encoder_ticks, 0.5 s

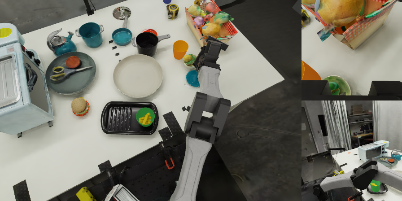R joints -44 162 134 -10 -4 14, 505 -456 37, 61 -50 -61, -74 -63 -22, 19. Camera 149 0 758, 36 -18 -91, -46 -89 0
1549,3888,3567,1938,2008,2202,19

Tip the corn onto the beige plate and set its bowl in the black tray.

1552,3896,3570,1938,2010,2204,20
